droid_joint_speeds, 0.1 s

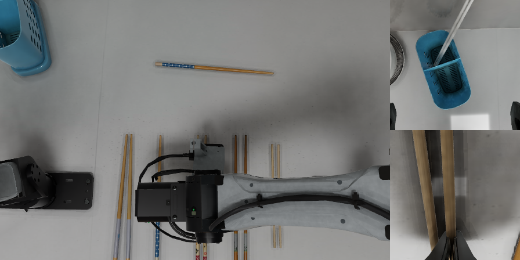R joints 92 103 62 -50 -1 92, -13 -9 15, -1 -1 -100, 1 -100 1, 6. L joints 12 78 98 -84 6 12, 278 352 294, 45 -2 -89, -2 -100 1, 98. Camera -2 6 712, 18 1 -98, 2 -100 -1

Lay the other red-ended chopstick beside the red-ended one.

[0.01, 0.00, 0.00, 0.00, 0.00, 0.00, 0.97, 0.00, 0.00, 0.00, 0.00, 0.00, 0.00, 0.00]
